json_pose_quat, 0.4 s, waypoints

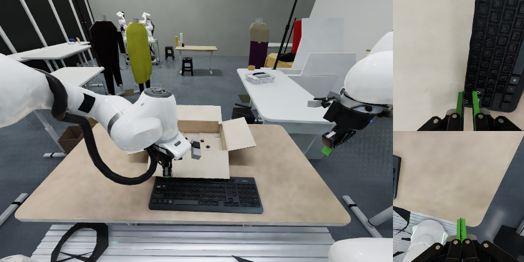R 314 -474 214, 0 0 -100, 34 -94 0, 0. L 316 79 80, 5 1 -100, -99 -15 -5, 14. Camera -53 -23 574, 79 -1 -61, 0 -100 2
{"right": {"position": [0.314, -0.474, 0.214], "rotation": [0.000, -0.985, -0.175, -0.001], "gripper": 0.000}, "left": {"position": [0.316, 0.079, 0.080], "rotation": [0.020, -0.758, 0.651, -0.017], "gripper": 0.014}}

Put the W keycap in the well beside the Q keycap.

{"right": {"rotation": [0.001, -0.985, -0.175, -0.002]}, "left": {"position": [0.300, 0.080, 0.060], "rotation": [0.019, -0.717, 0.697, -0.020], "gripper": 0.000}}
